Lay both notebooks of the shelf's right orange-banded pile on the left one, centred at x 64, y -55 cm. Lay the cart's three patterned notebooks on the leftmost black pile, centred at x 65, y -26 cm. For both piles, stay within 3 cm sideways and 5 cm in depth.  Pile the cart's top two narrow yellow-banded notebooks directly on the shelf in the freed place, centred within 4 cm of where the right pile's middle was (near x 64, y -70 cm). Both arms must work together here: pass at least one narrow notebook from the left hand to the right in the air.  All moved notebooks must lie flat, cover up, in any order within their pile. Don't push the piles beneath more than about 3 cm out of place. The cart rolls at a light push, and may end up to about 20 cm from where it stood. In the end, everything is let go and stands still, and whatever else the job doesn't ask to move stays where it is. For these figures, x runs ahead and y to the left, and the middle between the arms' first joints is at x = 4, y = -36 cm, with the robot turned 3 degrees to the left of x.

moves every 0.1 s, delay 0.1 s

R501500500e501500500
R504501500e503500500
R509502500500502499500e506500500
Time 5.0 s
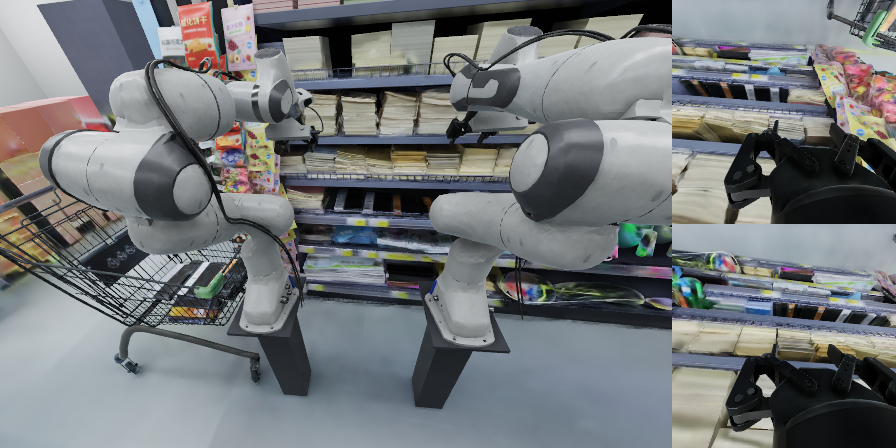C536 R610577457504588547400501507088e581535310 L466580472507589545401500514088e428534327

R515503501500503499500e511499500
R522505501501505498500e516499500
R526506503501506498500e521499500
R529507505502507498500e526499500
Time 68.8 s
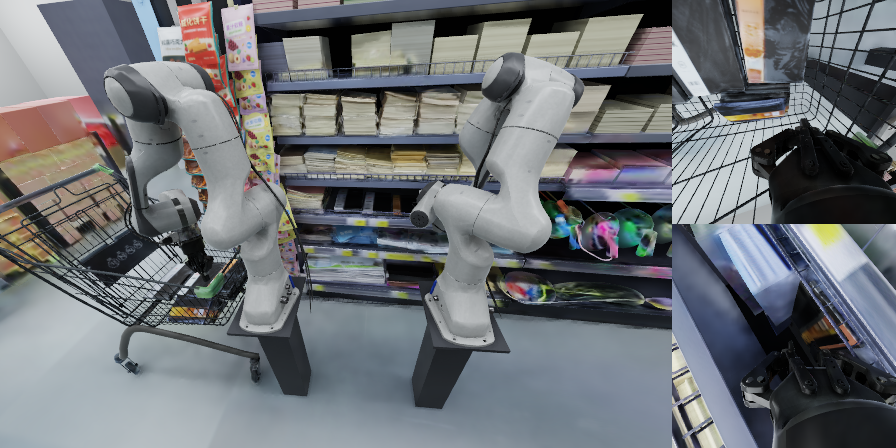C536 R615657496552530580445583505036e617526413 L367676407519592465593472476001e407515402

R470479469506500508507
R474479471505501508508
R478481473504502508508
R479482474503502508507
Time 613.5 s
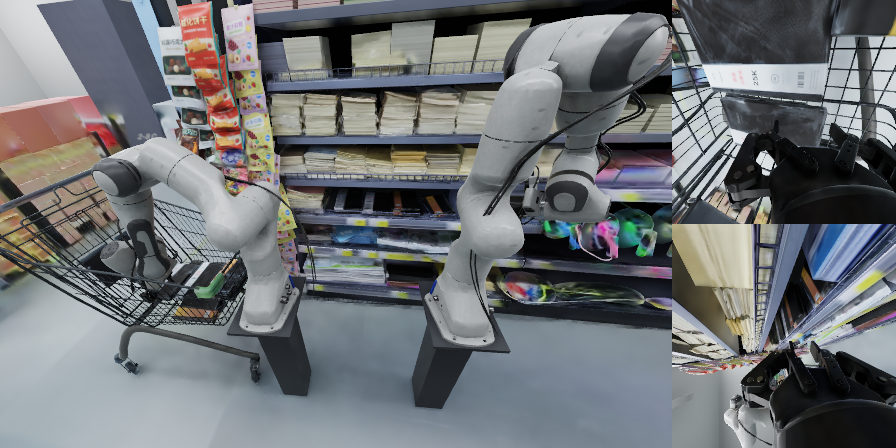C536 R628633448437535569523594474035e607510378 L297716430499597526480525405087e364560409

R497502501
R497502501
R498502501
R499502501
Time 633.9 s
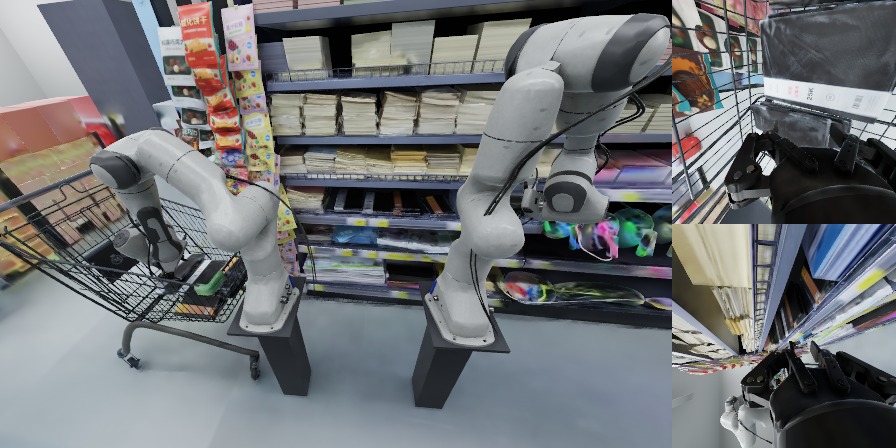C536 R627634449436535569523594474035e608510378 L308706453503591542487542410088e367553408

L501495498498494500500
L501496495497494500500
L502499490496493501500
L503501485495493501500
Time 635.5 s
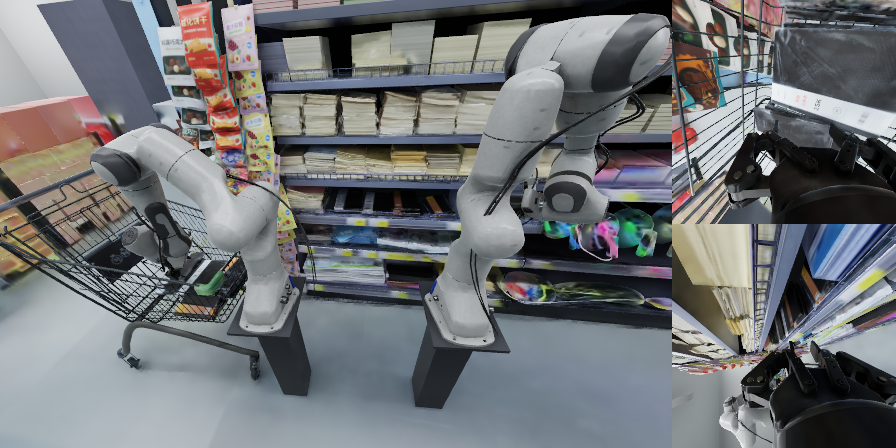C536 R627634449436535569523594474035e608510378 L312706455501591542495542410087e368551408

L492511473498498500500
L491510473
L485511475498500499500
L481512477
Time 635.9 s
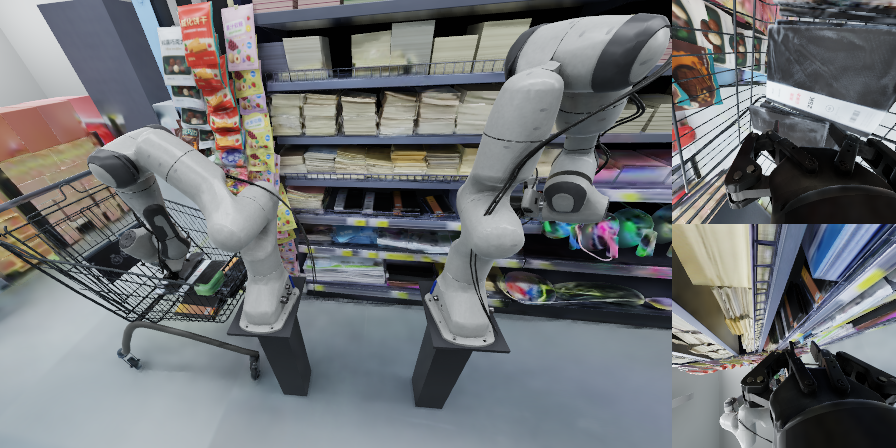C536 R627634449436535569523594474035e608510378 L311706452500591543496543410087e367552407

L478513479499501498500
L478514481
L482518483498500498500
L485520484497499498500
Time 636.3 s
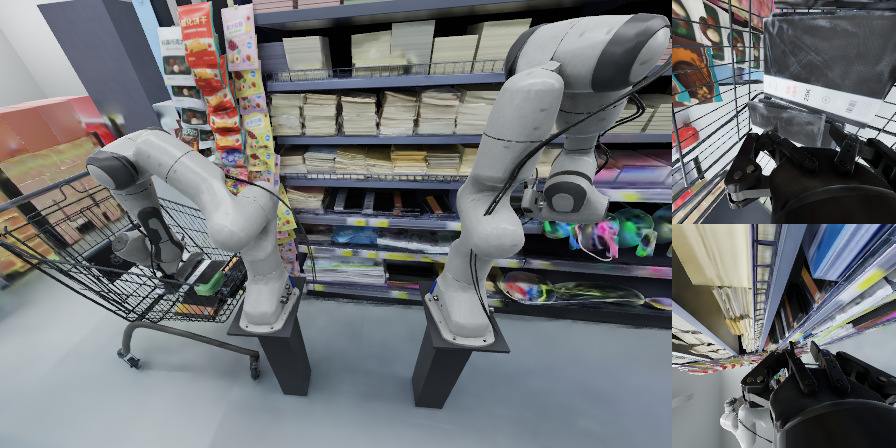C536 R627634449436535569523594474035e608510378 L307707450502590544494544410087e366553406

L488521485497499498500
L489521485497498498500
L491521485497498498500
L492521485497498498500
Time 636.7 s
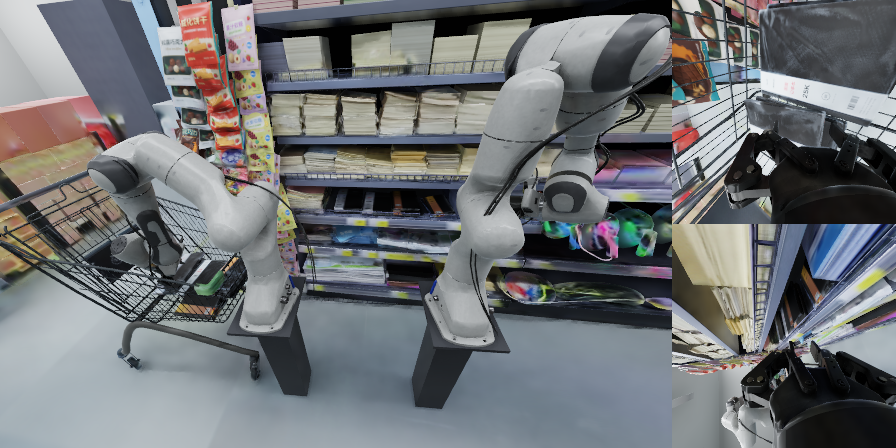C536 R627634449436535569523594474035e608510378 L305709450502590544494544411087e365555407

L493519485497498498500
L493516484496498498500
L492513484496498498500
L492512484496498499500
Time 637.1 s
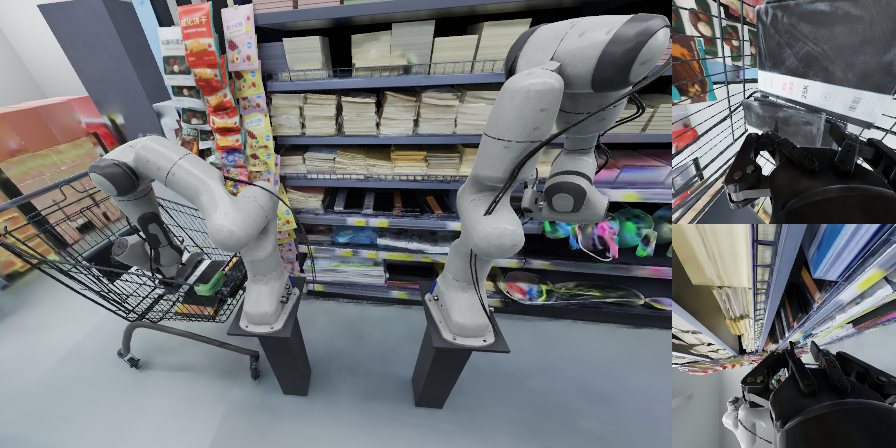C536 R627634449436535569523594474035e608510378 L305711451502590544494544411087e364557407

L493511484497499499500
L494511484497499499500
L495511486497499499500
L496508491
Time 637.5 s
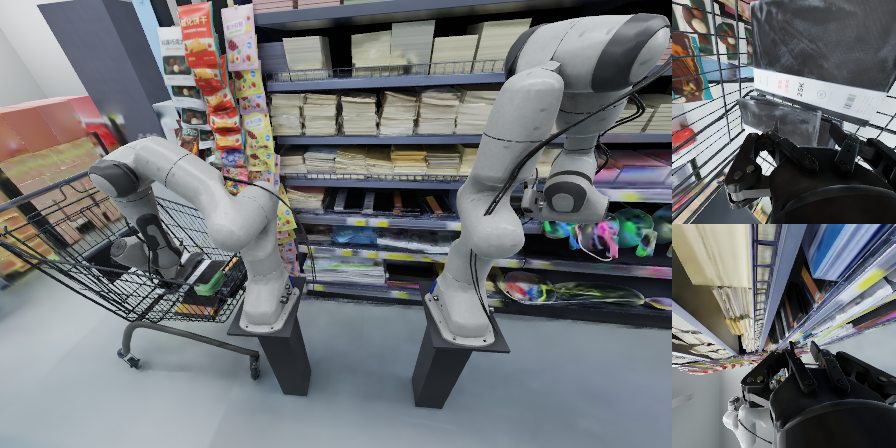C536 R627634449436535569523594474035e608510378 L304713447503591542495542410087e364558407

L498504497
hold
L500498502
L500498501
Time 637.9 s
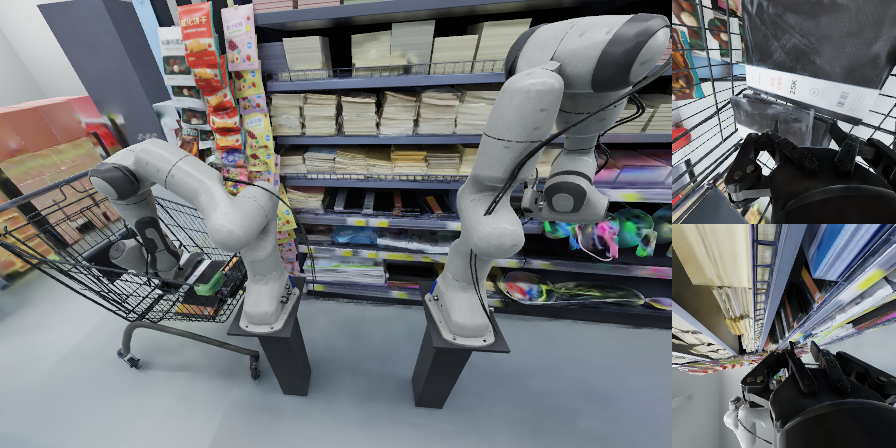C536 R627634449436535569523594474035e608510378 L303714446503591541496542409087e363560406

L501498501
L501498501
L502498501
L501498501
L501498501
L501498501
L501498501
L499499504501500497500
L496500508502500495500
L495501510502500494500
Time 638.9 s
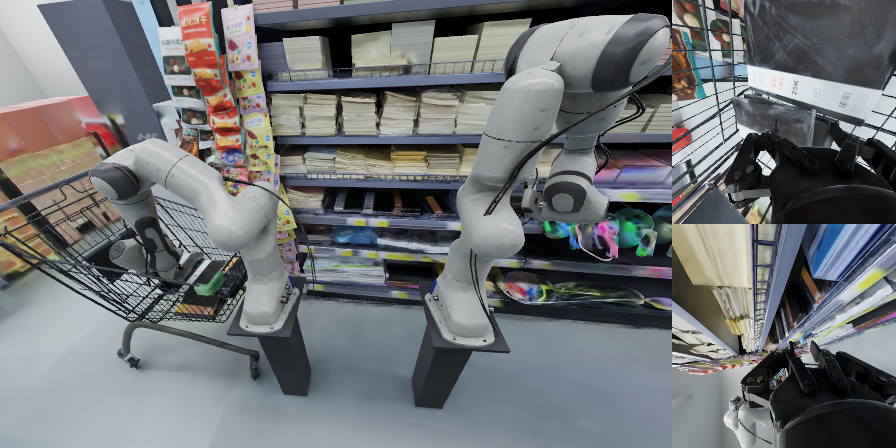C536 R627634449436535569523594474035e608510378 L304714448505590543496543410087e363560407

L493504510502500494500
L495506509502500496500
L496508507
L497509506
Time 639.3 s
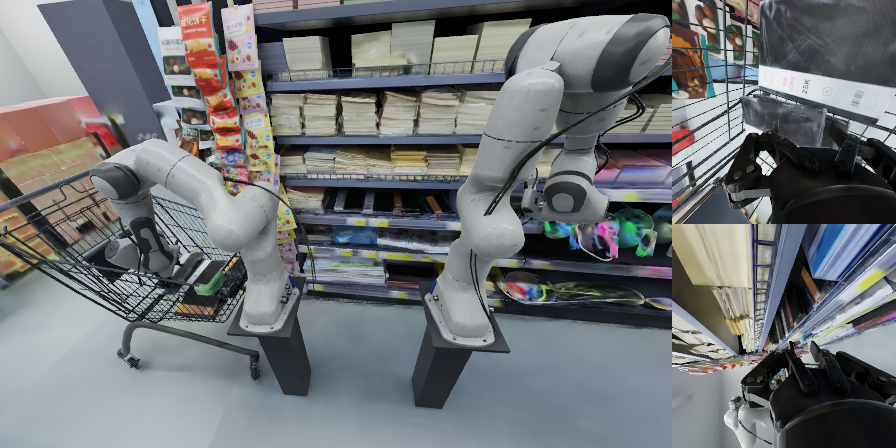C536 R627634449436535569523594474035e608510378 L303713451510589545498546411087e363561407

L497508506501499500500
L497507506
L497507507
L496506509
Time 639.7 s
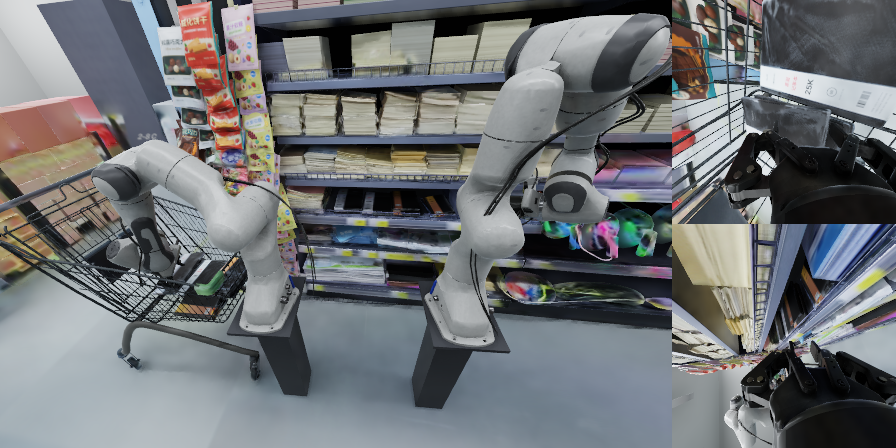C536 R627634449436535569523594474035e608510378 L303713453510588546498546411087e363561408

L496506510
L496504508
L495501508
L495499509501500500500
